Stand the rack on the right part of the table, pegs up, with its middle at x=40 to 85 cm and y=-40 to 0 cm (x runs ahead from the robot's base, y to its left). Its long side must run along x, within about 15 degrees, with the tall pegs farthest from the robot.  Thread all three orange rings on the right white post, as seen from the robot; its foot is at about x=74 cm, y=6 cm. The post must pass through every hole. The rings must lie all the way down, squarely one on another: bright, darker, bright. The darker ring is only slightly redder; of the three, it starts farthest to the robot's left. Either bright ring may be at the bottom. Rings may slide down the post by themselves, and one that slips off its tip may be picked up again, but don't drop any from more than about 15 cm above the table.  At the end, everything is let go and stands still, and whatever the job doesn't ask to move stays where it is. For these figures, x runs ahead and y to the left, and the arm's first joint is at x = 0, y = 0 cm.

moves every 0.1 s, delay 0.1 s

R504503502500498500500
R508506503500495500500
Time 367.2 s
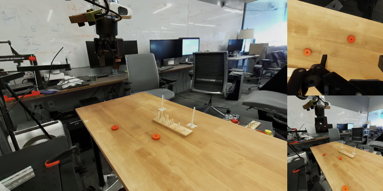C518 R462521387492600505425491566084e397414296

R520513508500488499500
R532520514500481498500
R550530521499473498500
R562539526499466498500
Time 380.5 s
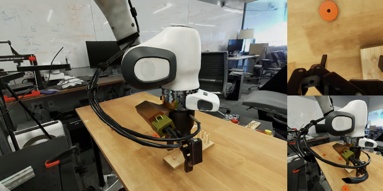C518 R512584328500600498467502595084e445428320

R464528461501509499500
R477533477501504499500
R489529490
R497524496
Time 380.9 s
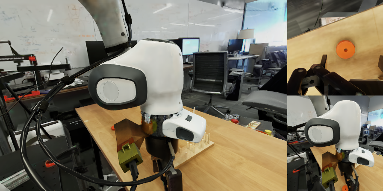C518 R503592318501600499475501597084e446428317

R500516499
R503509500
R505505501
R506503501
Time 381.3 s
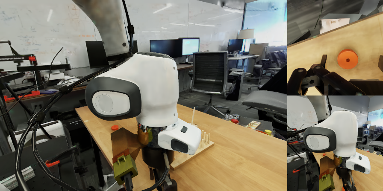C518 R501595318501600499474502597084e450431317

R506503501
R505503500
R503503500
R501502500
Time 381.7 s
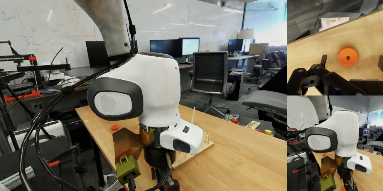C518 R503595318501600499474501597084e450431316

hold
hold
hold
hold
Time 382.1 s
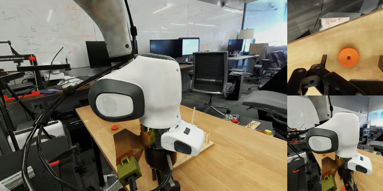C518 R503596318501600499474501597084e451432317

hold
R500499500500501500460
R500499500500501500460
R500499500500500500460
R500499500500500500460
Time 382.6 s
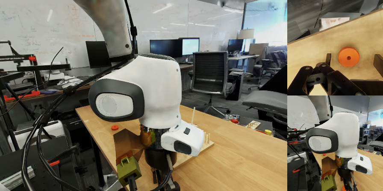C518 R503596318501600499475501597062e451432317

R500499500500500500460
R500499500500500500460
R500499500500500500460
R499499500500500500464
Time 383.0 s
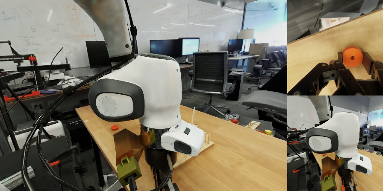C518 R503596318501600499475501597036e451432317

R499499500500500500464
R499499500500500500464
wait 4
R499494500
R499488500
R500472501
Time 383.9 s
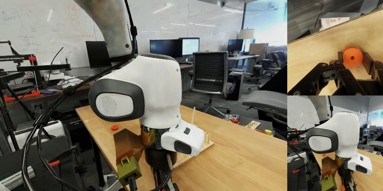C518 R503596318501600499475501597036e450431317

R498457502
R498444514501500501490
R498435526503501500490
R503443546505501499490
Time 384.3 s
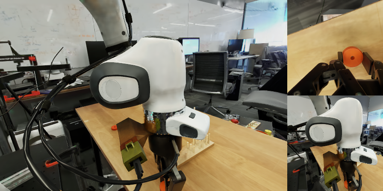C518 R507584320503600499474502597036e442426316

R507454561505501499490
R512469571505501499490
R518480576504501499490
R524488579503501499490
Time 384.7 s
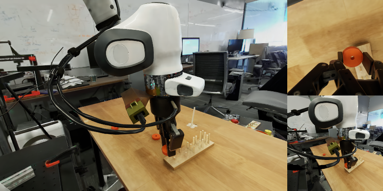C518 R511571340508600506474496597036e433421315

R528492581503501499490
R531496582503501499490
R532498583503502499490
R535501583503502500490
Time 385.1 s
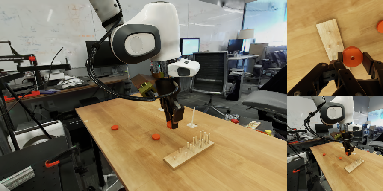C518 R519565364513599511473492596036e434423321

R537502583502502500490
R542506576
R546510568
R545514551498502502490
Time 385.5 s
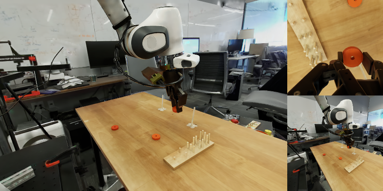C518 R529562387515598515474489596036e439429330

R542517538498501503490
R532518524498501503490
R524516515498501503490
R515513507498501503490
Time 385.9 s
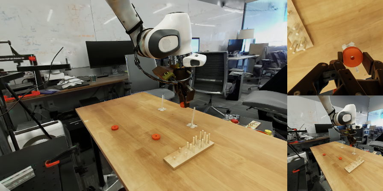C518 R539564396515598515474490596036e444436337

R508511503498501503490
R504509501498501503490
R501508500498501503490
R501508500498502503490
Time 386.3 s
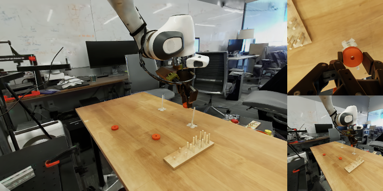C518 R541565397515598514473490596036e446438338

R501508499498502503490
R502507499
R502506499
R502503499
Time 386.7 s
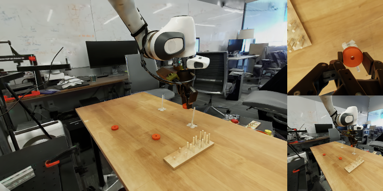C518 R541567397513598513475490596036e447439339

hold
hold
R499498499
R499498499
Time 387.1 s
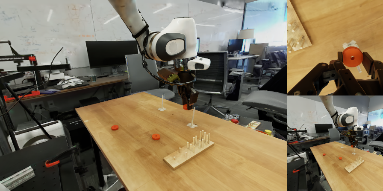C518 R542567397513598513476491597036e448440339

R499499499
R499499499
R498499499
R498499499
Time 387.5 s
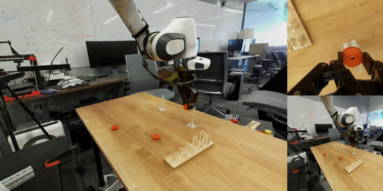C518 R542567397513598512475491597036e448440339

R498499499
R498499499
R498499499
R498499499
R498499499
R498499499
R498499499
R498499499
R501499502
R504499505
R513501513
R522502522
R529505528
R533511531
R530515525
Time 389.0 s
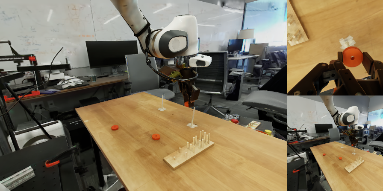C518 R546565402512598513476491596036e449443341

R525517519
R518516514
R514512511
R511509510
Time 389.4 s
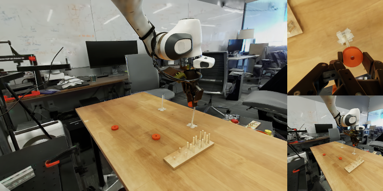C518 R550568405513598512476491597036e452447343

R509508509
R508507508
R508508507
R507509507
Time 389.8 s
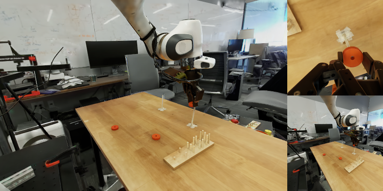C518 R550568405513598512476491597036e453448344

R507509507
R506507505
R504504504
R502501503
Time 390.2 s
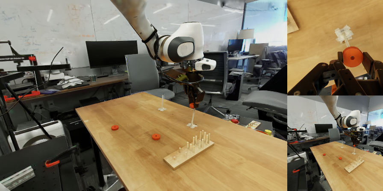C518 R552570407513598512475491597036e454450344

R501500502
hold
hold
hold
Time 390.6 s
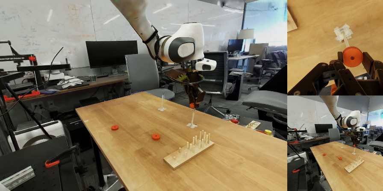C518 R552570407513598512475491597036e454451345

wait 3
R501502501
R502504502
R503505503
R505506504
R505506504
R506506504
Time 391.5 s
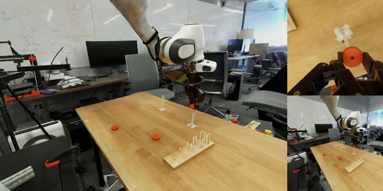C518 R553571408513598512475491596036e455453345

R505507504
R505508504
R504506504
R504504504
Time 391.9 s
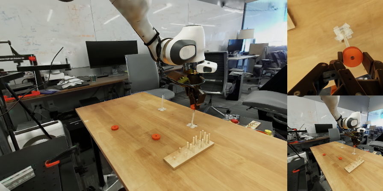C518 R554572408512599512475491597036e456454345

R504504504
R504504504
R504504504
R504504504
R504504504
R504504504
R503504503500500500490
R503503502499499502490
R502504502496499505490
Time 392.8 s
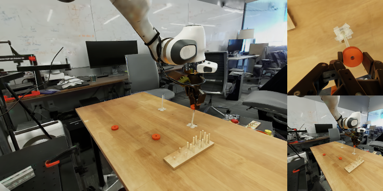C518 R554572408511599512475491597036e456455346

R502504502494499507490
R501505502493499509490
R501505501492500510490
R501505501492500510490
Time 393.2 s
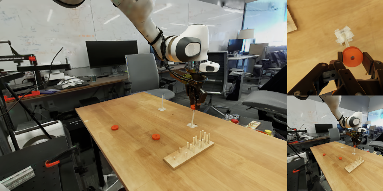C518 R554573408503600506475495597036e459459346

R500506501492499510490
R500507501493499509490
R500507500494499507490
R500507500495499505490
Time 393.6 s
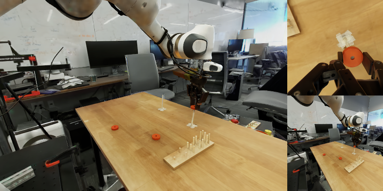C518 R553573408493600500475498597036e462466347

R500505501497499503490
R500503501
hold
hold
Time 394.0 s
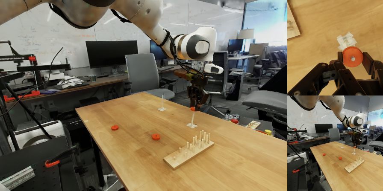C518 R553575408491600498475500597036e464471348

R500498501
R500498501
hold
hold
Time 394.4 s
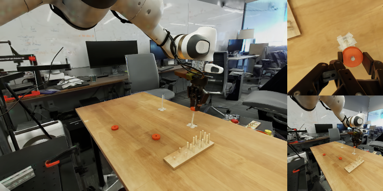C518 R553575408490599497475500597036e464471348

hold
hold
R500500500500500499514
R500500500500500499512
R500500500500500499512
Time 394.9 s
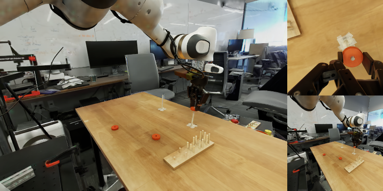C518 R553575408490599497475500597041e464471348

R500500500500500499506
hold
hold
hold
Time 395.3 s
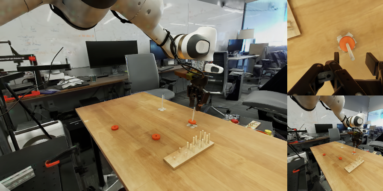C518 R554574408490600497474500597047e464471348

hold
hold
R499500498
R498500498
